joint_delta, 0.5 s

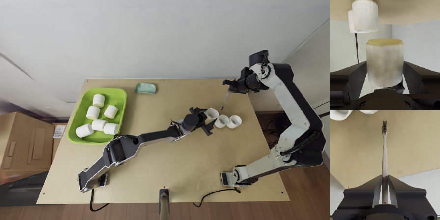R joints -1 102 99 -64 -3 11, 415 -352 198, 38 4 -92, 19 97 12, 12. L joints -63 138 95 33 -3 0, 304 -252 132, 48 -86 -17, 87 49 2, 61. Camera 40 3 702, 46 -1 -89, -1 -100 1

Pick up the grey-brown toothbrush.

R502437433548531391488 L489677601617495494459
